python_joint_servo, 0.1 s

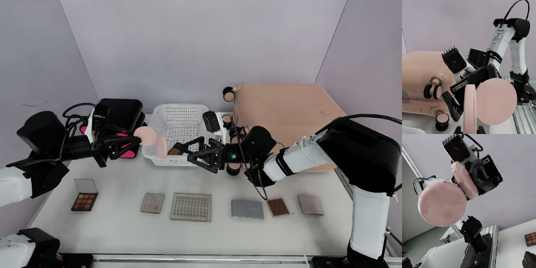R joints 50 112 54 79 -50 46, 206 40 284, -20 95 23, 82 29 -50, 91. L joints -23 56 29 34 57 -6, 201 162 339, 16 -99 7, -99 -16 0, 8. Camera -166 0 682, 75 1 -67, 1 -100 0
right.servo_j([0.873, 1.961, 0.947, 1.374, -0.879, 0.810])
right.gripper.move(0.091)
left.servo_j([-0.404, 0.977, 0.511, 0.587, 1.003, -0.104])
left.gripper.move(0.008)

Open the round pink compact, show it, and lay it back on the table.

right.servo_j([0.871, 1.937, 0.928, 1.394, -0.902, 0.870])
left.servo_j([-0.338, 0.860, 0.547, 0.011, 0.885, 0.188])
left.gripper.move(0.000)
